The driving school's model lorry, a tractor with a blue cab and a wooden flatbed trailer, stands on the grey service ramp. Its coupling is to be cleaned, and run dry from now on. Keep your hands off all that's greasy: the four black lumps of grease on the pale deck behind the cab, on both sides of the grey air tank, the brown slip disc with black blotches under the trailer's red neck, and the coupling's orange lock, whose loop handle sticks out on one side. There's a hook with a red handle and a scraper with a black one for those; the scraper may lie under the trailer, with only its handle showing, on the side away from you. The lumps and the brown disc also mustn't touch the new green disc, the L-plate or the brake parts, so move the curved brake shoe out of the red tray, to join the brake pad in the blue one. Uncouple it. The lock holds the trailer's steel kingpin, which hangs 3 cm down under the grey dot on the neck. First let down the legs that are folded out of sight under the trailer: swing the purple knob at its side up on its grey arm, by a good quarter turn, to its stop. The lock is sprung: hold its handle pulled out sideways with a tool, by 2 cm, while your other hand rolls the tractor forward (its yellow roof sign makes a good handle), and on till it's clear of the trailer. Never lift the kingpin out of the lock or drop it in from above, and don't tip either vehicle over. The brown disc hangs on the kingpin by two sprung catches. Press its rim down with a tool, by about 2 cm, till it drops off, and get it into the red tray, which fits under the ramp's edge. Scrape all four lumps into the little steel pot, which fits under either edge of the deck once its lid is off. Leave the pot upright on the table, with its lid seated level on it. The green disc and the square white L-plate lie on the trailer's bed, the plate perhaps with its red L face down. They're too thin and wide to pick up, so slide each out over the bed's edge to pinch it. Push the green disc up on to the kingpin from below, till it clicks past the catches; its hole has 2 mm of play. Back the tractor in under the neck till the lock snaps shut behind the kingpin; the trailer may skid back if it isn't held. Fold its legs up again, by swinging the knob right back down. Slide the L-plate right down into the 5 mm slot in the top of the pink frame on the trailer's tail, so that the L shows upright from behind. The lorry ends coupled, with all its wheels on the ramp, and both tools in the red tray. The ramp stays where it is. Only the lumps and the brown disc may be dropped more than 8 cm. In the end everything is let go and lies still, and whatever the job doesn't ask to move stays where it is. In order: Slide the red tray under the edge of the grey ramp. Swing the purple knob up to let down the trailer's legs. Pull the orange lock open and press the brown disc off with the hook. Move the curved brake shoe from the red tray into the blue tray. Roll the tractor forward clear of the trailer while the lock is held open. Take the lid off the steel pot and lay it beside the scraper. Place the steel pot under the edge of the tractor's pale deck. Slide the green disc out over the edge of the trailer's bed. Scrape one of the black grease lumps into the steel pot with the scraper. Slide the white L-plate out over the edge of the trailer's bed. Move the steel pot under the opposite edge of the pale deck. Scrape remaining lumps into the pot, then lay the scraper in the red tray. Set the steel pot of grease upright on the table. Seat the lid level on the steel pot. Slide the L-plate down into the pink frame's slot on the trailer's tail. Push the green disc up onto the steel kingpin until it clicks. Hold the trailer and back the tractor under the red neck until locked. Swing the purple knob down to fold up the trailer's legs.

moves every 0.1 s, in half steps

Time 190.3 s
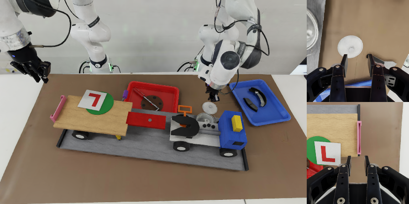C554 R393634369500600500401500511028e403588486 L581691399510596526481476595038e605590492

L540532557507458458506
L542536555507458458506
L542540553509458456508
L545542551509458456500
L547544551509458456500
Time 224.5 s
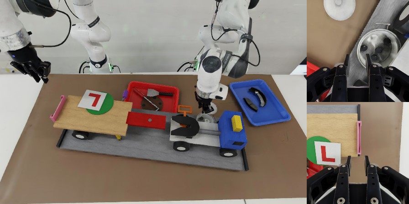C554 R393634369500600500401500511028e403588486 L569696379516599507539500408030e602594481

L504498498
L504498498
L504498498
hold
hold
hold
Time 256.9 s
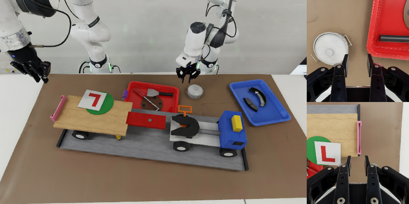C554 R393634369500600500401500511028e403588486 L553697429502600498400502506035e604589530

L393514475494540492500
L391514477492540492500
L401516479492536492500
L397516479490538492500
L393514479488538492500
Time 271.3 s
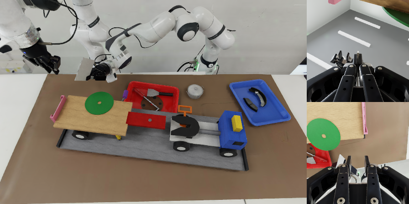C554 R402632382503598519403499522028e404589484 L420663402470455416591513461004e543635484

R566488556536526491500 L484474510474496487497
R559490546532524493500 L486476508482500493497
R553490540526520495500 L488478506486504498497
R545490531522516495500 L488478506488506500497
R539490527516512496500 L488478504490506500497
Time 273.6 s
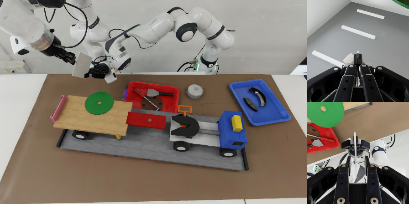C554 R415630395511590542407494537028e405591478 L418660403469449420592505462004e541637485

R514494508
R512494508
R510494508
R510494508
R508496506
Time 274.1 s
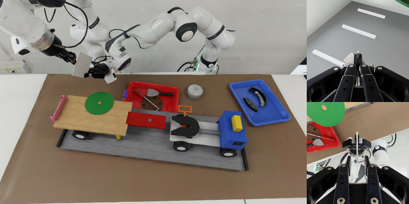C554 R416630395512590542407494537028e405591478 L418660404469448420592505461004e541637485

R506496506
R506496506
R506496506
R506496506
R504496504
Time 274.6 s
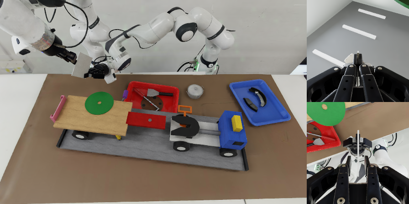C554 R416630395512590543408495538028e405591478 L418660403468448420592505460004e541637485

R502496504
hold
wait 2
R500514510
R502528516
R502530516
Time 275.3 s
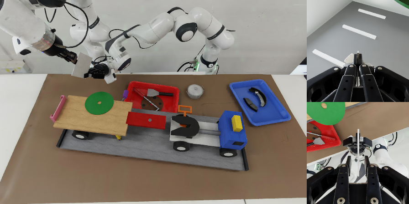C554 R417631396513589543408494538028e405591478 L418660403468448420592505460004e541637485

R503536518
R503536518
R501536518
R501532518
R500530516
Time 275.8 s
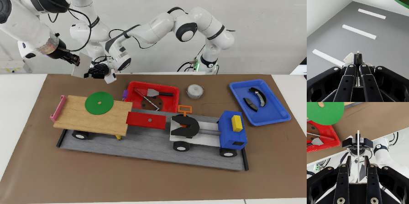C554 R417635398513589544408494538028e405590482 L418660403468448420592505460004e541637485

R500530514
R500530514
R502530514494500498500
R502524512
R500518510
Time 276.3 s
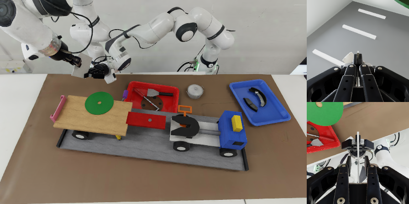C554 R418638400513589543408495539028e405589485 L418660403468448420592505460004e541637485

R500512508
R500510504
R500510502
R500512502
R498512502
R498512502
R498510502
R500510502496498500473
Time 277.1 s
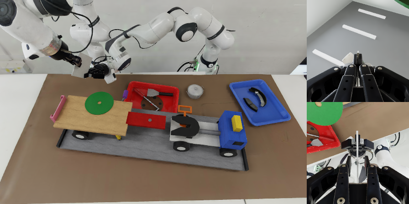C554 R418639400514589543408495539027e405588486 L418660403468448420592505460004e541637485

R500510502496498500473
R500510502496498500474
R500510502496498500489
R500510502
R498510502
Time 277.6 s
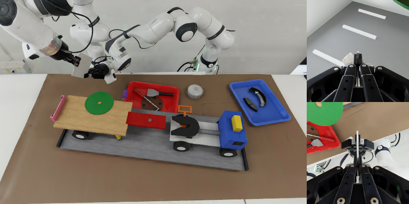C554 R418639400514589543408495539003e405588486 L418660403468448420592505460004e541637485

R498508502
R498506502 L502496500
R498504500 L502494500
R498504500 L502494500
R498504500 L502494500
R498504500 L502494500
R498504500 L502494500
R498504500 L502494500
R498504500 L502494500
R498504500 L502494500
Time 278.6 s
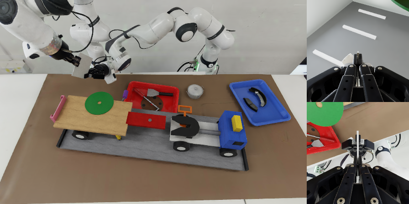C554 R418639401514590541408496539003e405588488 L418661403468448420592505460004e541638485

R498504500 L502494500
R498504500 L502494500
R498504500 L502494500
R498504500 L502494500500500500527
R498504500 L502494500500500500527
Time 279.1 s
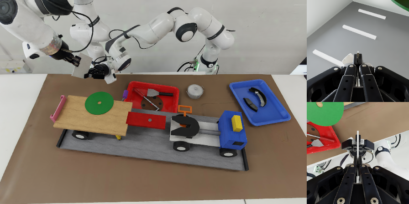C554 R418639401514590541408496539003e405588488 L418661403468448420592505460004e541638485

R498504500 L502494500500500500526
L502502500500500500513
R496492498 L509526520
R496490496 L517546541
R493478482496500502497 L526558559506502502500
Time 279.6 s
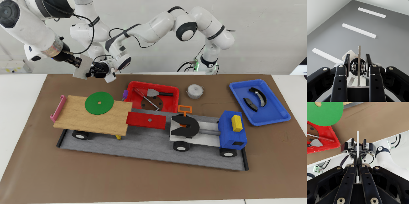C554 R418641401514590542408496538003e405588488 L418659406469447421591506460030e541637486

R489466468494498502497 L534568569512504508500
R475462449480496503497 L540564555521508519500
R464464435470492505497 L545558537531510527500
R450474427462490507497 L548548517535512533500
R442480430456488509497 L550542503537512535500
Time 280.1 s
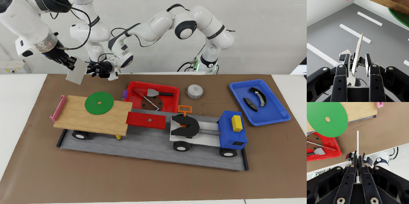C554 R414637391510596527406500534003e405588489 L421668414470452418585525454030e541635488

R438484438454486509497 L550540495537510537500
R436488446452486509497 L550542489539508539500
R433492452454484509497 L548542487537506541500
R431496454454484511497 L546542489537504541500
R429500454454484511497 L544540487535504541500
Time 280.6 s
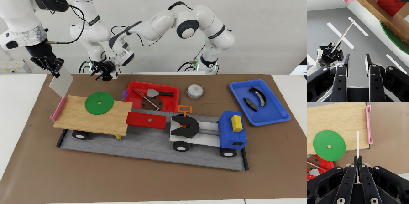C554 R403636377503600497403503522003e404587497 L427671412475461411571555456030e543632486

R429504452454484513497 L542538487535504543500
R437518460460484513497 L540536485535504543500
R447528466464484513497 L540536485535502543500
R464540483476490509497 L538536485535502543500
R476546497484496506497 L536536485535502543500
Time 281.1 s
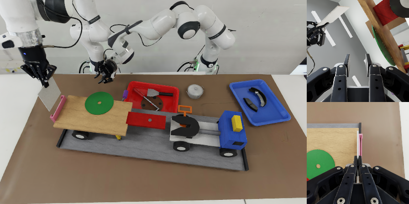C554 R394641368498596473401501511003e403586506 L431674409482470406549580466030e545631484

R484544506492500504497 L533536483535502543500
R486540508 L533536481535504543500
R486522508 L531536481537502543500
R486506506 L533536481537502543500
R486494504 L531534483535502541500
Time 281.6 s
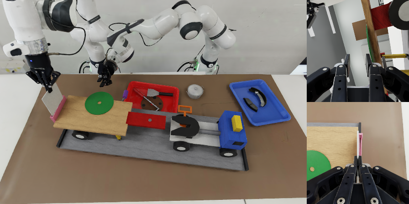C554 R393649368497596471400500510003e403586508 L434677404487483402522596480030e547629481

R486488504 L528532487531502535500
R488490504 L528532491529500529500
R494494502 L528532493527500523500
R498496502 L526532495525500519500
L526530495524500515500
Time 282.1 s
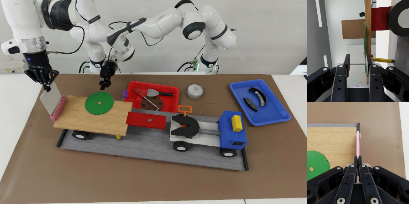C554 R392648369497595470401500511003e403586509 L437678400488493401503600493030e550627479

L524528501520500511500
L522526505516498504500
L520526509512498500500
L518526513510500500500
L516526512510500500500
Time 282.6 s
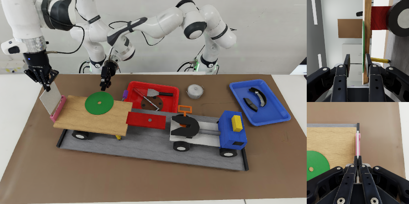C554 R392648369497595470401500511003e403586509 L437679399489496401499600496030e551626478

L516524510510500498500
L516522510508500498500
L516522508508500498500
L516522508508500498500
L516522508508500498500
L516522508508500498500
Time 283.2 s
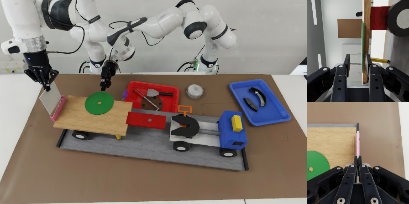C554 R392648369496595470401499511003e403586509 L438679400488497401499600497030e551626478

L516522508508500498500
L516518508508498498500
L512510506
L506502504
hold
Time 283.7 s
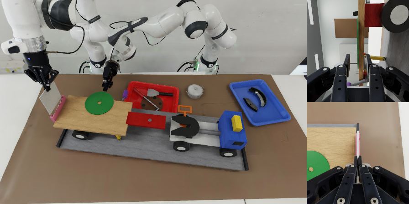C554 R392648369496595470401499511003e403586509 L439681401489500401500600500030e552625478

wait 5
R500500498
R502500498
hold
hold
hold
hold
R500506498
R500512498
R500516498
R500522498
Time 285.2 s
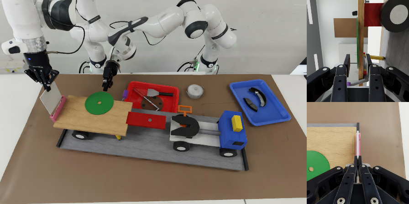C554 R392648369496595470401500511003e404586509 L440682401489500401500600500030e552624478

R500520496
R500516494
R500514496
R502512500
R502512502
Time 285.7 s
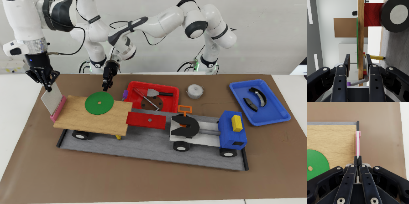C554 R392650370496596471401500511003e404586509 L440682401489500401500600500030e552624478

R504512506
R502514502500500498497
R502518500502500498497
R502522498506500498497
R502526496508500498497
R502528494510500496497
R500532492514500496497
R500534490514500496497
R500532484514500496497
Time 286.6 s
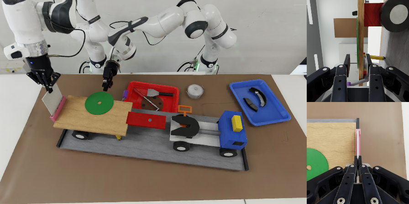C554 R392652370496597475401499511003e404586507 L440682401489500401500600500030e552624478

R501524480512500496497
R501518478510500496497
R501518480506500496497
R501520482
R500522486
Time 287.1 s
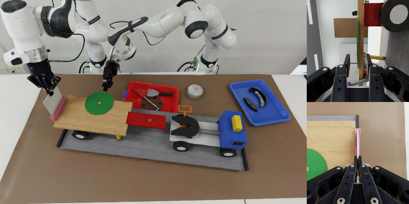C554 R392655369496598480401499511003e403586502 L440682401489500401500600500030e552624478

R500522486
R500524488
R500524488
R500528488
R500530488
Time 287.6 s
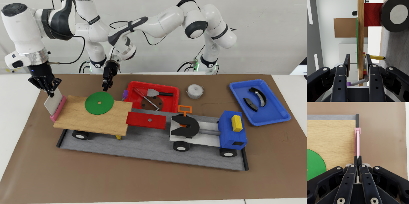C554 R392658369496598481401498511003e403586501 L440682401489500401500600500030e552624478

R502530488
R502532488
R500532488
R500530488
R500530490
